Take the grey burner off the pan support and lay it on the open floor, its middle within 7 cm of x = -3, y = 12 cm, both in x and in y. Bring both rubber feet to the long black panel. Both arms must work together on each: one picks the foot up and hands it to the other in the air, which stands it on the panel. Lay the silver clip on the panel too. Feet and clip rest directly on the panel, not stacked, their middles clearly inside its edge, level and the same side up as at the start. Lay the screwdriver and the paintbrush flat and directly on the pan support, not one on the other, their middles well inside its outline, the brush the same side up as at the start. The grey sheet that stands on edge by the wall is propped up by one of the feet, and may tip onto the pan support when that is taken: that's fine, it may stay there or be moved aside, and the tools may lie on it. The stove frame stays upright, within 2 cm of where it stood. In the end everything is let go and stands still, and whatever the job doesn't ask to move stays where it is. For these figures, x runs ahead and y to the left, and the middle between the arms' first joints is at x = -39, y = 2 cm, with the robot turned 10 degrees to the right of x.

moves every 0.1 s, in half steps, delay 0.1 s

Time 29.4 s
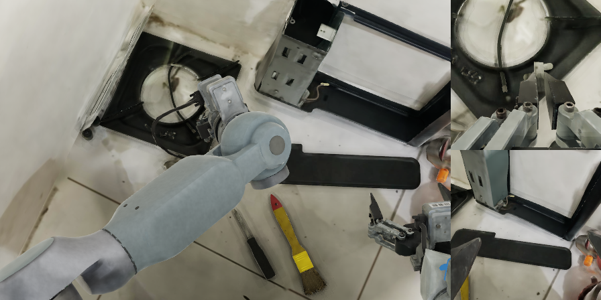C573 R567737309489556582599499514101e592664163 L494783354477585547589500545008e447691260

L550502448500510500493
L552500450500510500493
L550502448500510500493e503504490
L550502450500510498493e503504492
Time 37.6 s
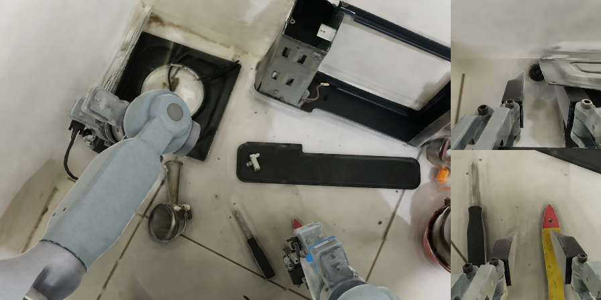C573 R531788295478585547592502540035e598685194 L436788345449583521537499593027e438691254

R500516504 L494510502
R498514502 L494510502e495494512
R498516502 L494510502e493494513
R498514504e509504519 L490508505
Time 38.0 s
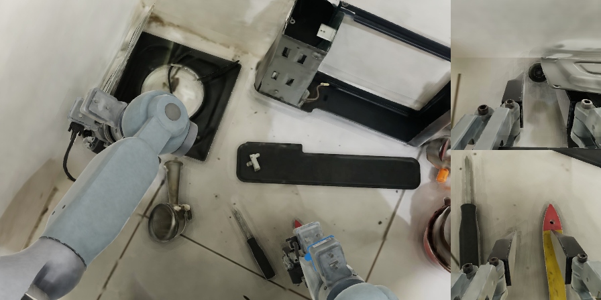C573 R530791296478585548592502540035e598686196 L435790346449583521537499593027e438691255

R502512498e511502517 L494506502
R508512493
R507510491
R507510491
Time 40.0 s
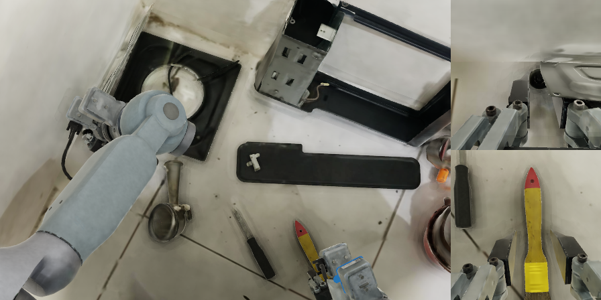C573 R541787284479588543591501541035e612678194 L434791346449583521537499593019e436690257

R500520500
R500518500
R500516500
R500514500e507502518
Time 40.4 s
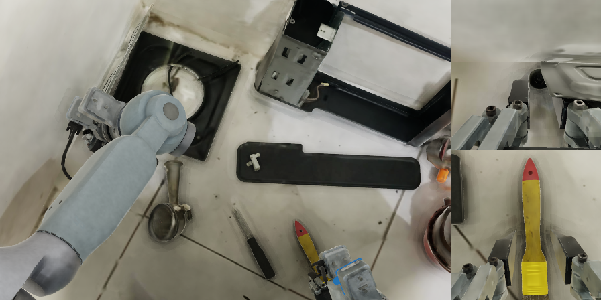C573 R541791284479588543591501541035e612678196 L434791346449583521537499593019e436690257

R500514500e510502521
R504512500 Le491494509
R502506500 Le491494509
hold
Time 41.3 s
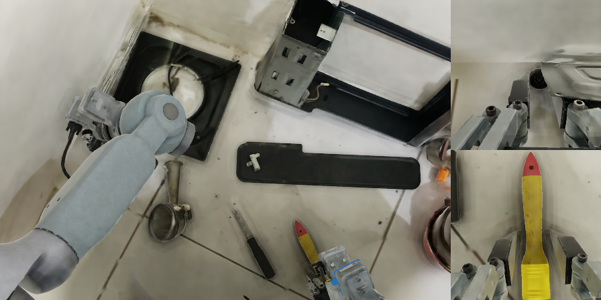C573 R541793284479588543591502541023e613679198 L434791346449583521537499593019e435689258

R502500502500500500477
R500500500500500500485
R500498500500500500485
R500498500500500500485
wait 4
R500472500 L510480495
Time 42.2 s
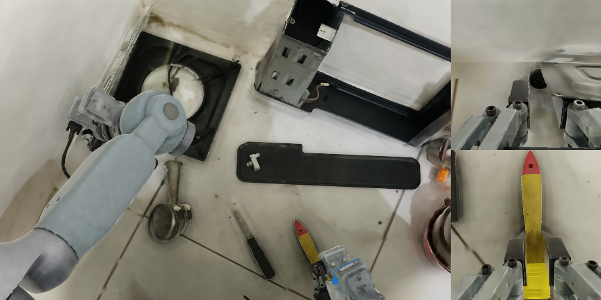C573 R541793284479588543591502541015e614679198 L434791346449583521537499593019e435689258

R500442500 L522462492
R483432515506496506490 L531458486502502502490
R468438526513492509490 L532462474502504504490
R457460537517486511490e522496530 L527474458505504508490
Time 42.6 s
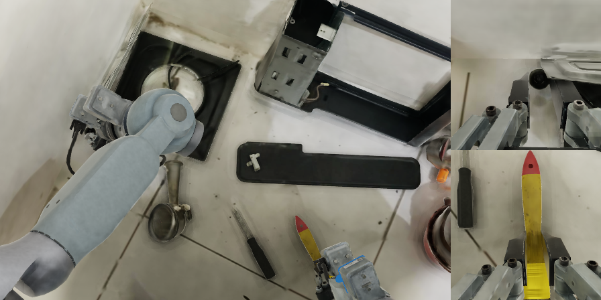C573 R540783286477587544590502543015e617676198 L437784344447582521537500593019e433689256

R445478542519482513490e515506541 L525482452505504510490
R450492550517484509490 L524488444503506510490
R453500548513488507490 L522484448505506510490
R454498554510490505490 L522484446505506510490
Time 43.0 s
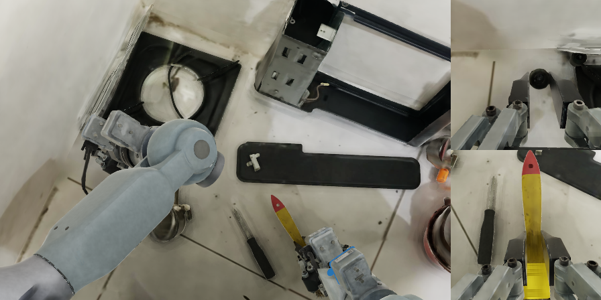C573 R530778295466579551585502553015e618677204 L441779335442577526539499592019e431691250

R456500555506492504490 L524486446505506510490e538532417
R456500557504494502490 L526486448503508508490e556540394
R460502557502494500490 L533496435500506504490
R460502557 L530490448502512506490
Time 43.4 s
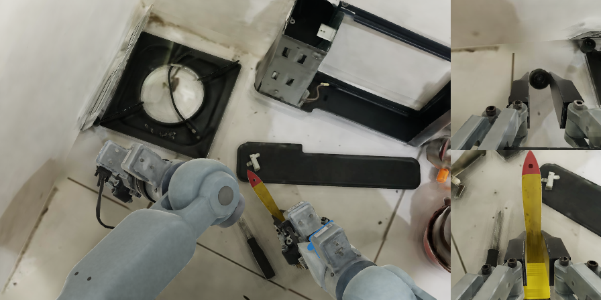C573 R521778307461576553582502558015e613683212 L445775325437571532545499589019e436695236

R462502561500496500490 L536490449500518504490
R460502561498496498490 L541490455500522504490
R465502563 L543490461500524504490e509500431
R460500561498498498490 L550490464500528502490e513500425
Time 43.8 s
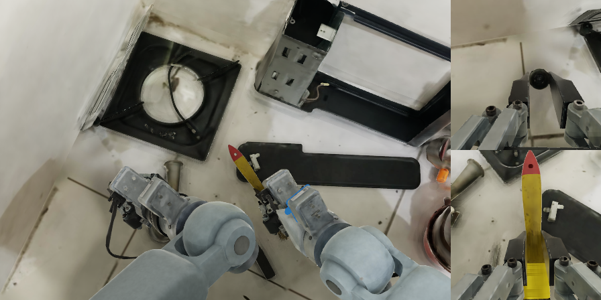C573 R512777321460576551580501560015e605689223 L453772316440567543559501581019e436696223

R464504559e469516568 L551496460498528498490
R462504561496498498490e471512572 L546494471498530498490
R465504563496498496490 L548492476498532498490e490488449
R462502561498498498490 L549492480498532498490e496490446
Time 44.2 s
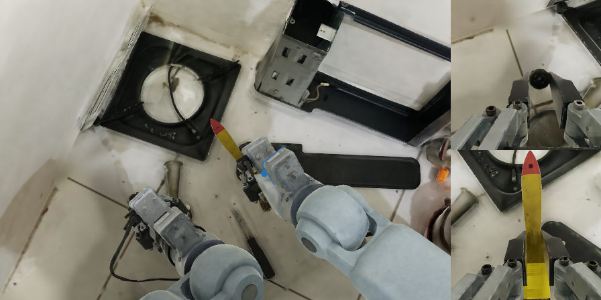C573 R505778333461578549579502561015e598692236 L463771311451568555576501566019e434694213

R464504559498498496490 L546498475496528496490
R466506559496498496490e466496577 L541496483496530498490
R463502563496498498490e468490583 L545494485496532498490
R469502566498496496490 L547494485496530498490e484486471
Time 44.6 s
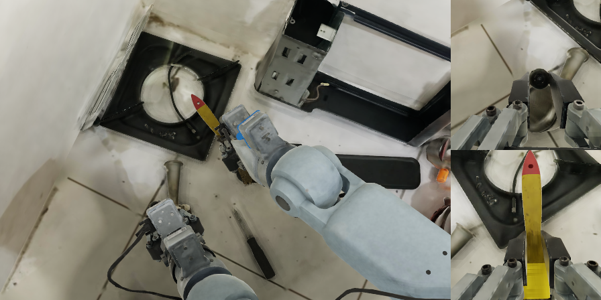C573 R498778343461580546579503562015e591693248 L471770308463570561587502550019e431692207

R464504561498496496490 L547496485496530496490e486486471
R464506559498498496490 L545498483496530496490
R466506559496498496490e460476579 L541494485498530498490
R483506537e485474563 L527496490498518498490
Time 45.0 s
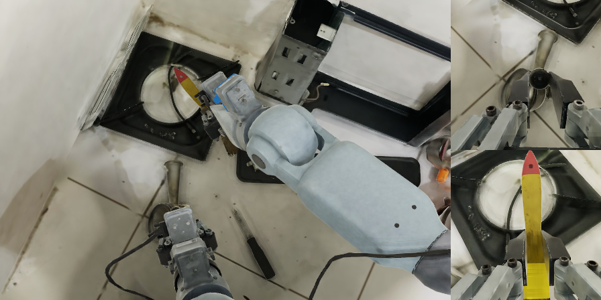C573 R490778355461581544577503563015e582691261 L480770305479572566596501529019e426689204

R493512539 L523496492498516498490
R486524531498500496490 L529496492498520498490
R480520532 L529496492498518498490
R490510521e489478539 L518496497500510498490
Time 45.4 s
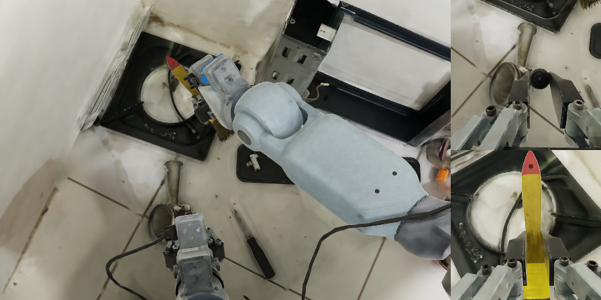C573 R485780363462582542577503563015e577687271 L486769303489574567599501515019e422687205

R502520506e502480532 L514496497500508498490
R508526505 L514498497500510498490
R504526502 L516496497500510498490
R498518500 L512496497498508500490
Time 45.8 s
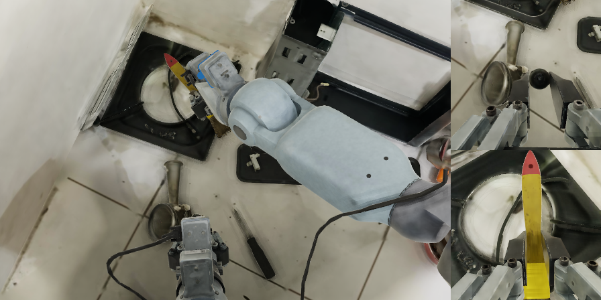C573 R486784364463583542577502563015e575684276 L488769302494574567600500509019e420686206

R498514502e495488518 L514496499498508500490
R500514504e498486522 L512496501500508498490
R504516506 L512498499500506498490
R504518504 L510498497500506500490e502500494
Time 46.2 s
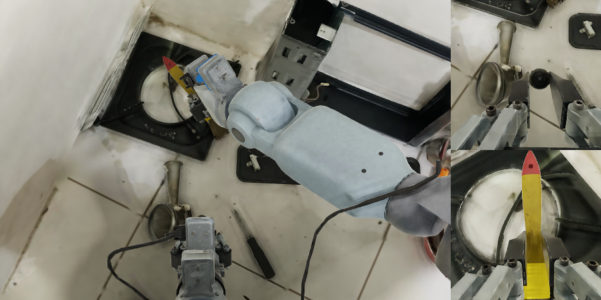C573 R485787364463583542577502563015e574683278 L490769302497574567600500504019e418686206

R498510500 L510498497
L504498498
hold
hold
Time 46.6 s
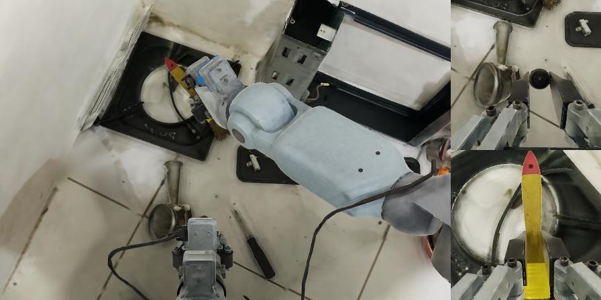C573 R486789365463583542577502563015e573683278 L491769302499574567600500502019e418686206

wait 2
R500500500500498500519
R500500498500498500519
R500500500500500500516
R500500500500500500505
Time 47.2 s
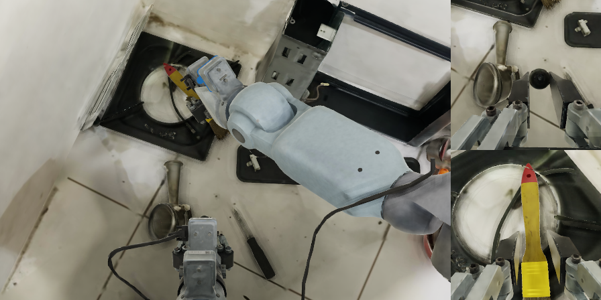C573 R485789364463583542577502564030e573683278 L491769302499574567600500502019e418686206

hold
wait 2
R500472500
R500444500
R499432488502494504500
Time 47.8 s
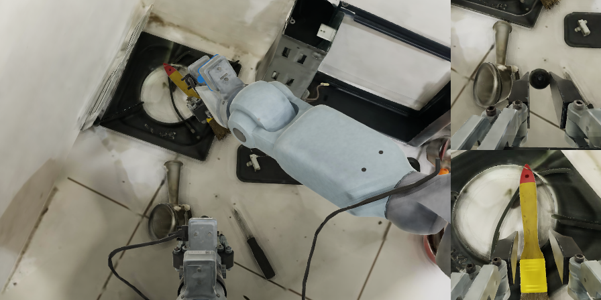C573 R486786364464583542577502564032e576682278 L492769302499574567600500502019e418686206

R496434474507488508500
R506458451509482511500e582482494
R507480433509476513500e585478490
R513492427509472513500
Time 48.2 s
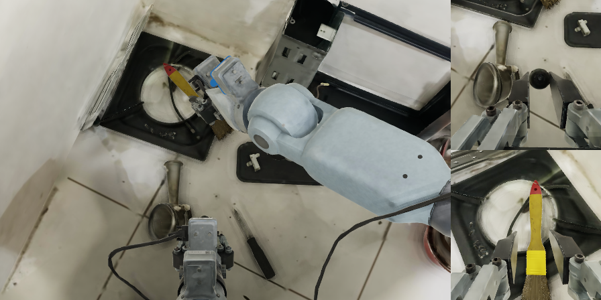C573 R488775359455578543571503571032e589680277 L491769302499574567600500502019e418686206

R511490429511472515500
R515494427509474515500
R515496427509474513500
R515494429509474513500
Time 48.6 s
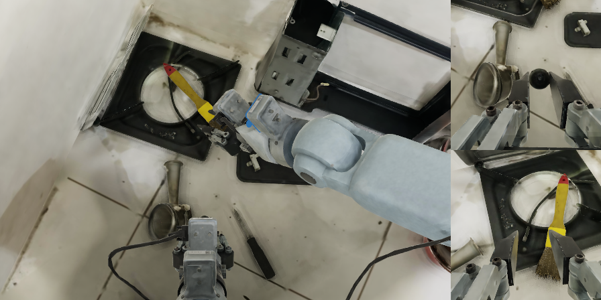C573 R491773344437568538553503584032e605676272 L491769302499574567600500502019e418686206

R515494427509474513500
R517496429509476513500
R517496429509474513500
R517496429509474513500e530496470
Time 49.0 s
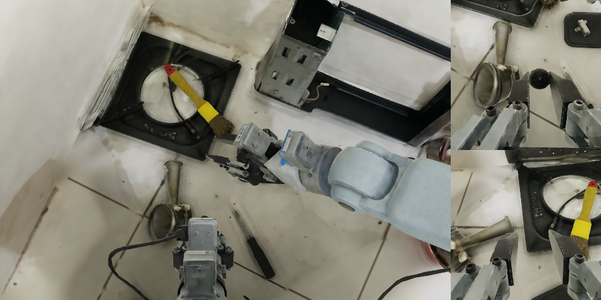C573 R494771329424558529536501593032e613674267 L491769302499574567600500502019e418686206

R521498432509476513500e526498468
R521498432509476513500
R523498436511476513500
R515502461505486508500
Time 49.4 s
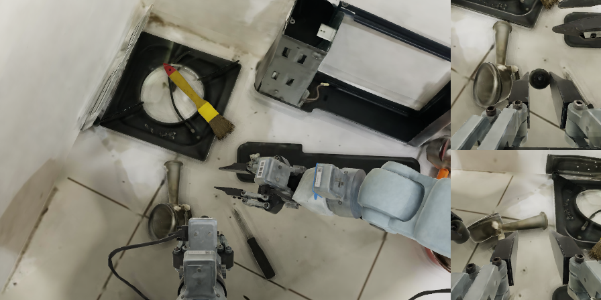C573 R497769317415548520520496598032e618673263 L491769302499574567600500502019e418686206

R511508463502488506500
R505498460507484510500
R509504457506484506500
R506506475502492502500
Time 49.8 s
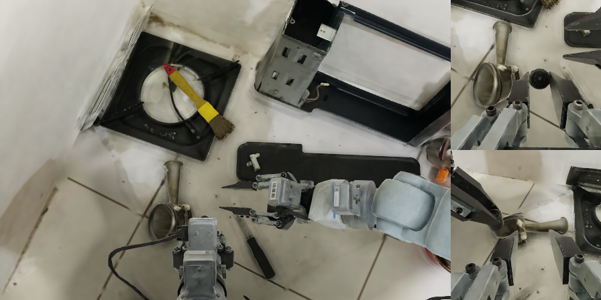C573 R498768309410542512510493599032e619673262 L491769302499574567600500502019e418686206

R499502482502492504500
R492502477502490506500
R492504478502492504500e491512489
R495504482502494502500e493512486
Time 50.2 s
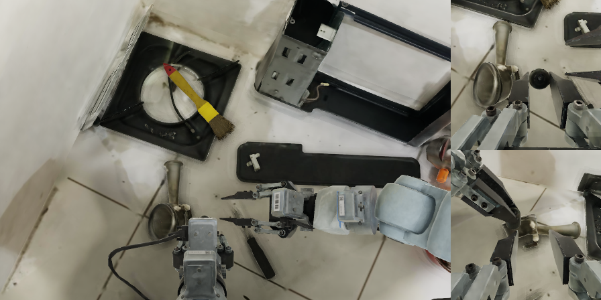C573 R498768304408539507504491599032e618674261 L491769302499574567600500502019e418686206

R495500486502494504500
R493500488502494504500
R495502488502494504500
R497502486502494504500
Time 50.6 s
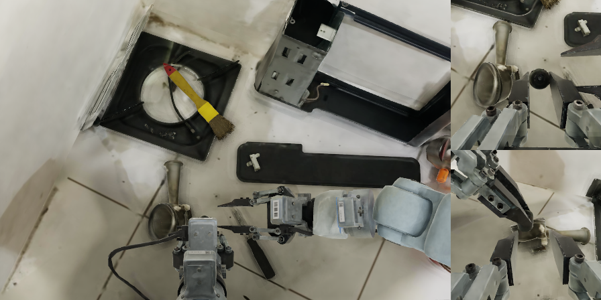C573 R496768301407536504500489599032e617675260 L491769302499574567600500502019e418686206

R499504490
R500504494
hold
hold
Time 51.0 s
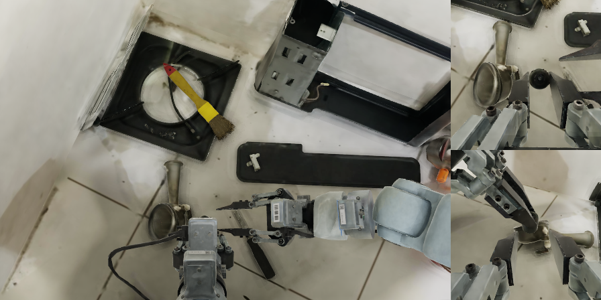C573 R496768300406535502498488599032e616676260 L491769302499574567600500502019e418686206

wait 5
R490502501
R480504499
R478504500
R490504501
R494506502
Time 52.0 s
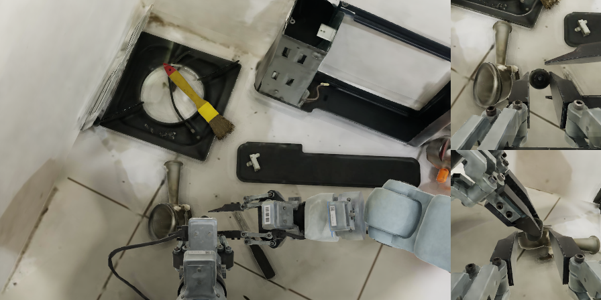C573 R493769300406535502497488599032e614677261 L491769302499574567600500502019e418686206

R490506503
R486506503e489512489
R486506503e489514487
R490504505
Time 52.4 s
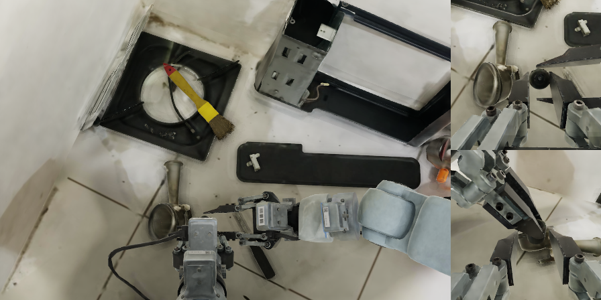C573 R490770299406535501497488599032e612679260 L491769302499574567600500502019e418686206

R494500506
R500500506
R500500506
R500500504
R500498504
hold
R500500502500500500467
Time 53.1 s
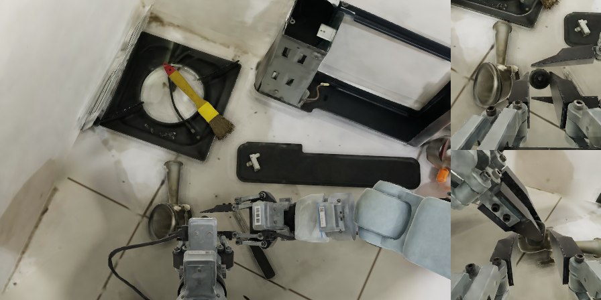C573 R489771300406535502497488599032e611680259 L491769302499574567600500502019e418686206

R500500502500500500467
R500500502500500500479
R500500500500500500483
R500500500500500500483
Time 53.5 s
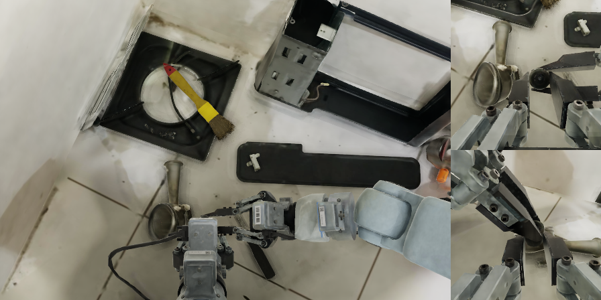C573 R489771300406535502498488599018e611680259 L492769302499574567600500502019e418686206

R500500500500500500483
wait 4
L500500500500500500514
L500500500500500500510
L500500500500500500507
hold
hold
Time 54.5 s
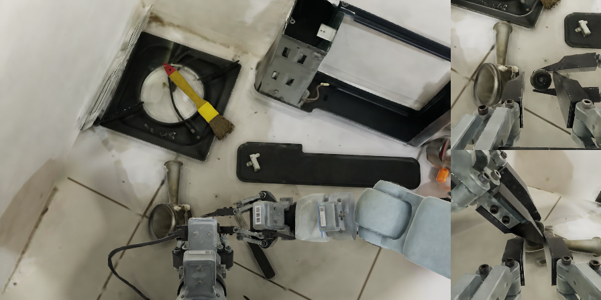C573 R490771300406535502498488599018e611680259 L491769302499574567600500502027e418686206

hold
R500514502 L494492494500496500500
R502528506 L487480489498492498500
R519530519498514500490 L467486508498482498500
R536524531496528498490 L446496534498472498500
R544518531494532500490 L439502545498468498500
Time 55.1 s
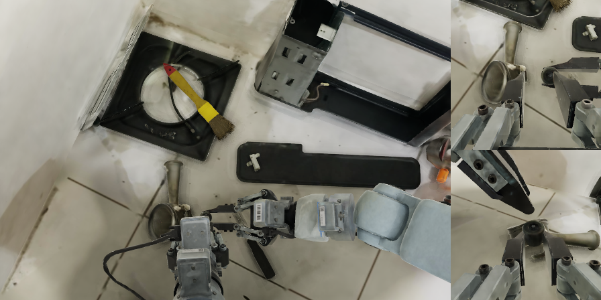C573 R491775303406535508504489599018e609681258 L487766302494576565599498511027e419686204

R541508533494530502490e517508453 L437500547498468500500
R537506533496530502490e513508453 L437500545498468500500
R539506535496532500490 L439502547498468498500
R540506531494532500490 L439504549498468498500
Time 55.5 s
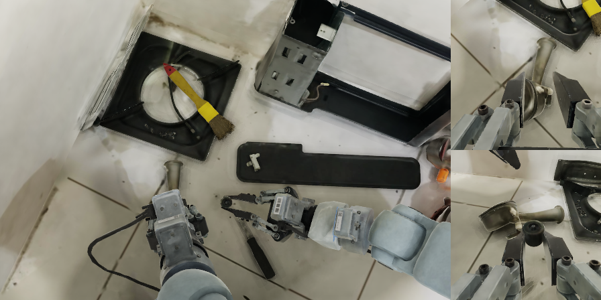C573 R500777311410534528527492596018e612683250 L475767310481577560594498533027e425689206

R538504531494530502490 L442506550498468498500e549524514
R538506531496530502490 L444510552496468498500e556526520
R541508535496532500490e501508460 L444514550496466500500
R540508531494532500490e499510458 L446514554498468500500
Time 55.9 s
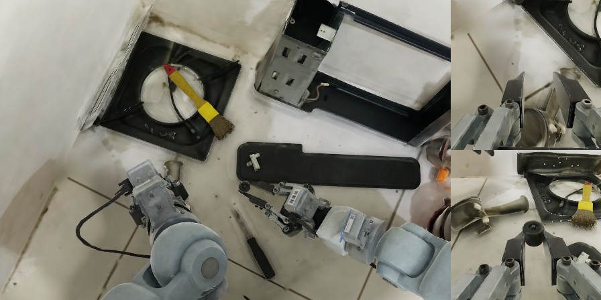C573 R508778318418535546548495588018e614683244 L465769320469579553584497554027e434693210

R539506533494530502490 L452520554496468498500
R537504533496530504490 L452522556496468500500
R539506535496532502490 L456522557498468500500
R538512529494530502490 L458526553496470498500
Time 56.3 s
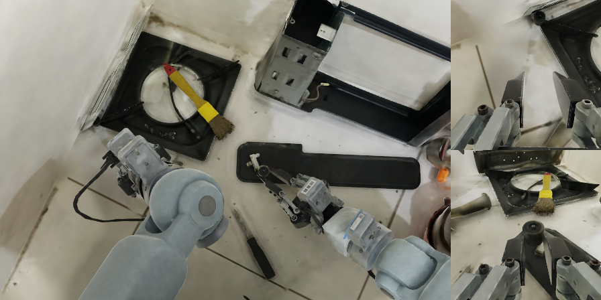C573 R517780326431536562566499575018e613685238 L456772331459581543570497572027e443697221

R536512531496530502490 L460526555496470498500e524502582
R521508518498518500490 L472514534498482500500e502498558
R513522507498510500490 L476512530498486502500
R513530509498508500490e473516488 L476520530496482500500
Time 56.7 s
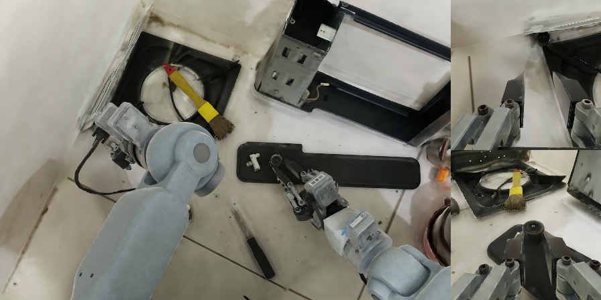C573 R522781331441536572578501563018e611686234 L450776340454582534557498582027e448698234

R515532509498508500490e471516488 L477516536498482498500
R512520505498506498490 L483508519498488500500e491492541
R508518499 L487508513498492500500e485492537
R502516500 L483506519498492502500
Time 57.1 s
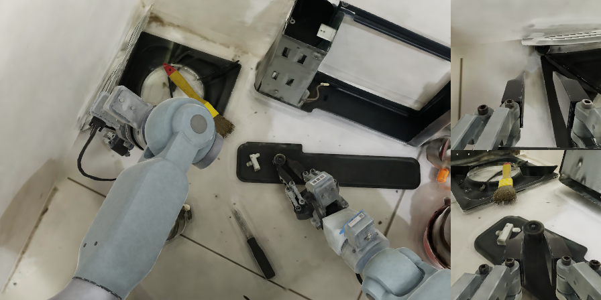C573 R524786332444537574581502559018e606689233 L447779346451583528547499588027e450697243

R502516500 L485508517498490500500
R502512500 L491508515500492500500
R502512500 L489506513500494500500e488490529
R500510500 L489506511498494500500e484490531
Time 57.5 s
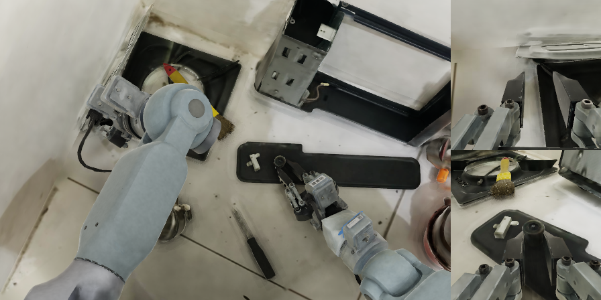C573 R524789332445537574581502559018e605690234 L445781348450583525543499590027e451696248

R500510500e485508491 L485502515498494502500
R500510500e483508491 L489504511500494500500
R504508500 L494502506
R506506498 L496500502e493496511
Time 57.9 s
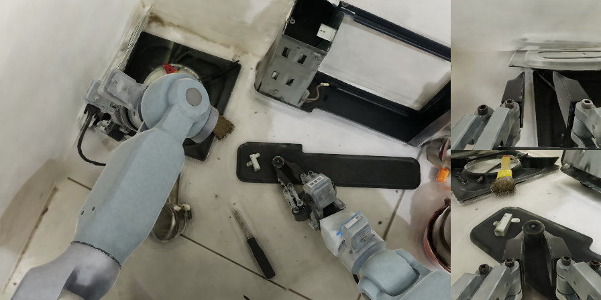C573 R524790332444537574580502559018e602691233 L443782350449583523540499592027e449694253

R502502498 Le493496509
L494498502
hold
hold
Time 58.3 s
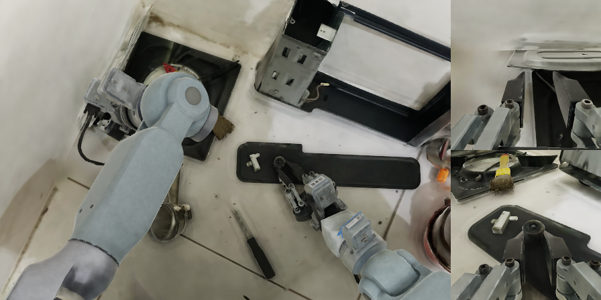C573 R524791332445537574581502559018e602691233 L443782351449583523539499592027e449694253

hold
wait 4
R500500500500500500517
R500500500500500500517
R500500500500500500514
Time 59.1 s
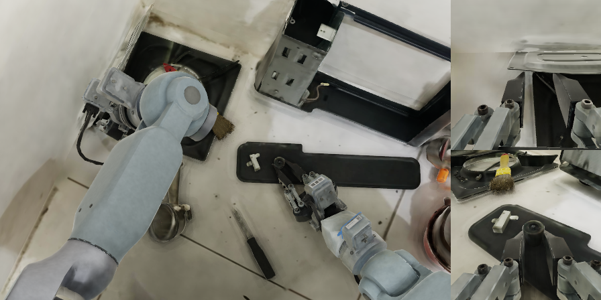C573 R524791332445538574581502559029e602691233 L443782351449583522539499592027e448694253

hold
hold
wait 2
R504480496
R507458491
